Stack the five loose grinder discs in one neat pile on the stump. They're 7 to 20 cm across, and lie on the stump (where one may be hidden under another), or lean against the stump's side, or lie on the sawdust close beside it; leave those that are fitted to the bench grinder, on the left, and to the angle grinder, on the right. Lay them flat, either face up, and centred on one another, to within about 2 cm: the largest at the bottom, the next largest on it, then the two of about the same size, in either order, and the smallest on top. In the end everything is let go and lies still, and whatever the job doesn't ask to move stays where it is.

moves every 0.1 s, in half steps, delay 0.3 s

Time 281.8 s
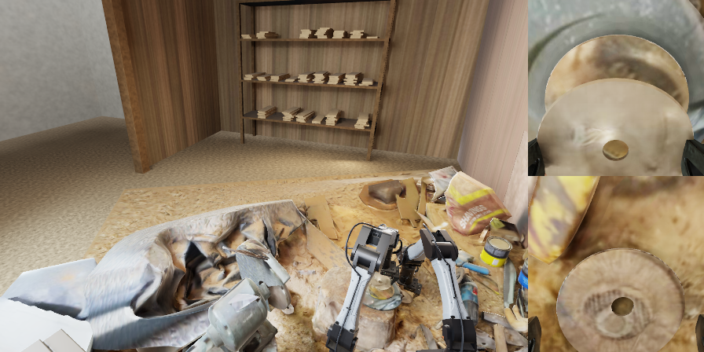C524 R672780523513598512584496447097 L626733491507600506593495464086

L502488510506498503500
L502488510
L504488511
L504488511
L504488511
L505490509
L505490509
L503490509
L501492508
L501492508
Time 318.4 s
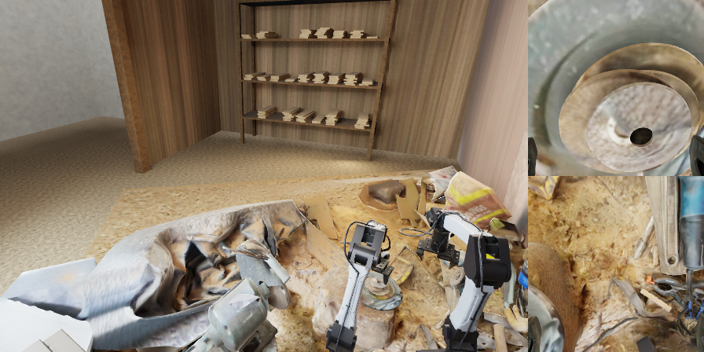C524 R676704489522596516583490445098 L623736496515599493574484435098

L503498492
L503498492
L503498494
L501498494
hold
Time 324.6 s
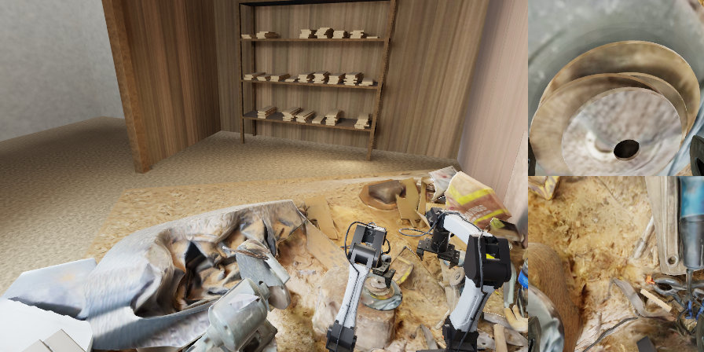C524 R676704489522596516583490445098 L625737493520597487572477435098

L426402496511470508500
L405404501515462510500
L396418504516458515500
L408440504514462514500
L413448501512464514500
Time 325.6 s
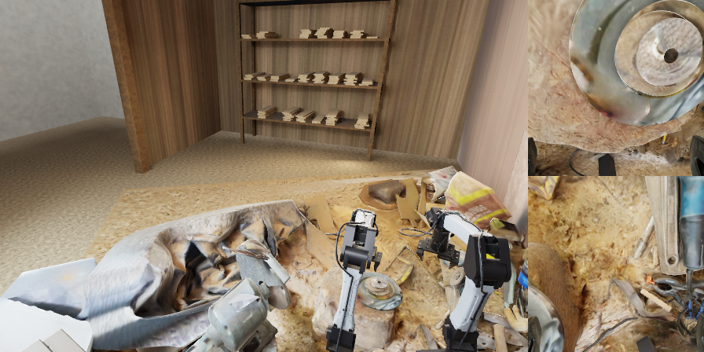C524 R676704489522596516583490445098 L604715494514599500589487457098

L434458498510474512500
L452466498509480509500
L458470497507482507500
L460470498509484507500
L460468498509484506500
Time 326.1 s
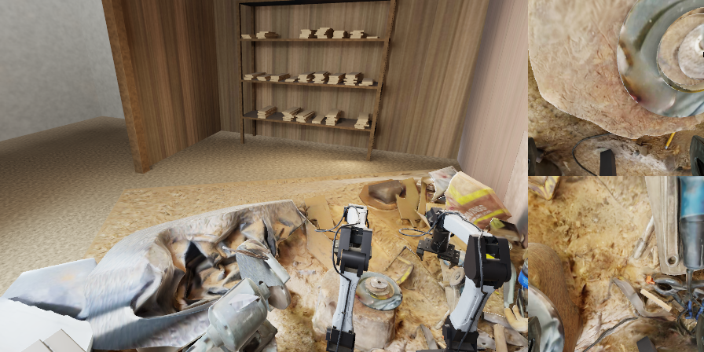C524 R676704489522596516583490445098 L594709494509599507595494470098

L462468498509484506500
L464470498509486506500
L464472498507486507500
L464472498509486507500
L468472497507488505500
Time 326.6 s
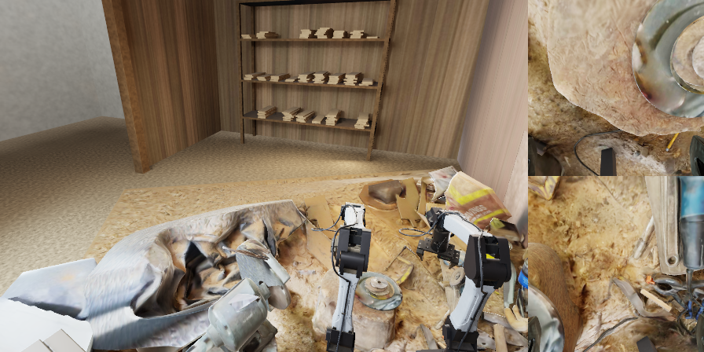C524 R676704489522596516583490445098 L590707494507599509597495475098

L474472500509490506500
L478476499508492503500
L480478499508492503500
L482478499508492503500
L482478499508492503500
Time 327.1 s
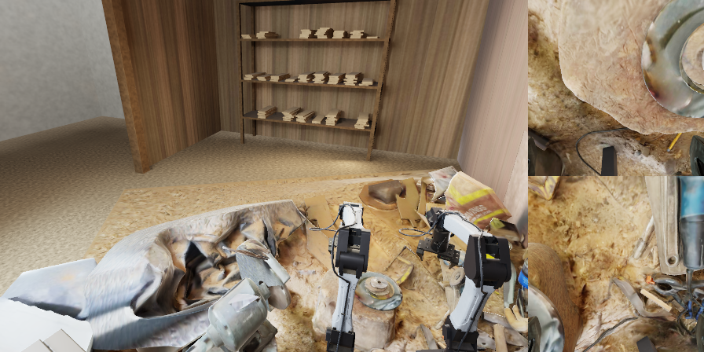C524 R676704489522596516583490445098 L587706494505599509598497478098

L482478499508492503500
L482478499508494503500
L482478499508494503500
L484480499506494503500
L488486498504494503500
L488488500504496503500
L490488500506496503500
L490488500506496503500
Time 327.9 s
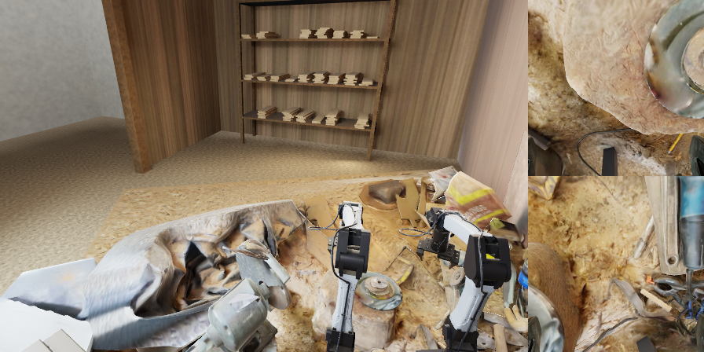C524 R676704489522596516583490445098 L586705494505599511598497480098

L490488500506496503500
L490488500504496503500
L490488500504496503500
L490488500504496503500
L490488502506496503500
L491488503506496503500
L491488503
L494490501
L494490501
L494490501
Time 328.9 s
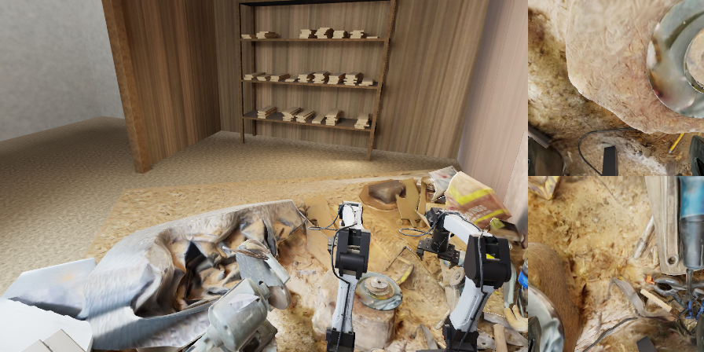C524 R676704489522596516583490445098 L586705494504599511598499480098

L494490501
L494492501
L494492501
L496492501
L496496501
L496496501
L496498501
L496496501
L496496501
L496496501
L496496501
L496496501
L496498501
L498498502
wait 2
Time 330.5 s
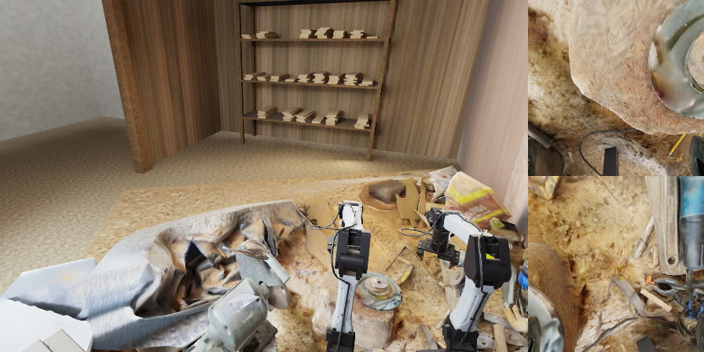C524 R676704489522596516583490445098 L585704494503599513598499481098

hold
hold
hold
hold
hold
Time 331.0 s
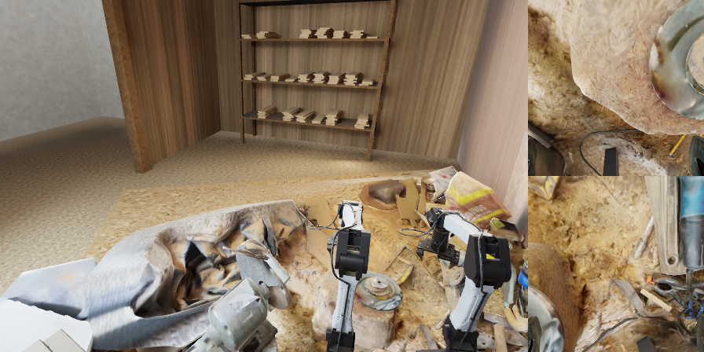C524 R676704489522596516583490445098 L585703494503599513598499482098

done
